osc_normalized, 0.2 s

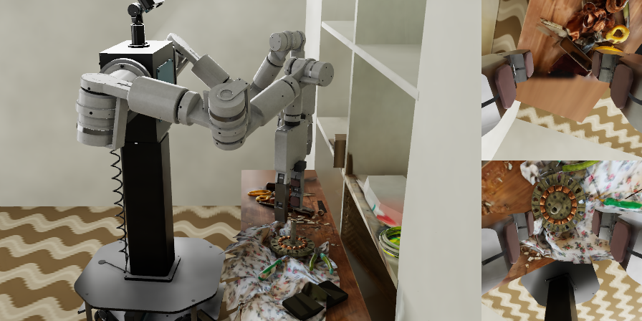R 506 -214 154, 0 0 -100, -42 -91 0, 101. L 514 306 164, 0 -1 -100, -87 -49 0, 101. Camera 514 -1776 889, -10 93 -34, 99 10 0

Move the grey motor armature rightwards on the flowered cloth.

[-0.157, -0.181, 0.144, 0.000, 0.000, 0.000, -1.00, 0.000, 0.000, 0.000, 0.000, 0.000, 0.000, -0.97]
